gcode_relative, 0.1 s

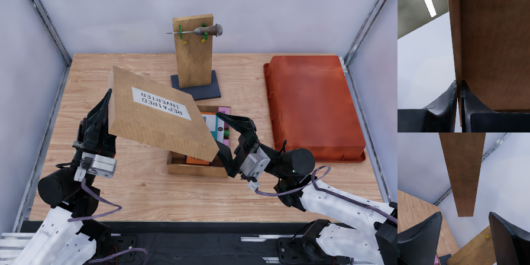R 215 -18 328, 24 88 40, 51 -47 73, 60. L 210 197 453, 49 -47 73, -1 -85 -53, 4. Camera -164 10 947, 51 2 -86, 1 -100 -1

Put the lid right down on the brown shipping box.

T1 G91 G1 X0.0 Y0.0 Z0.0 A0.0 B0.0 C0.0 S60.8
T2 G91 G1 X0.0 Y0.0 Z0.0 A0.0 B0.0 C0.0 S0.0
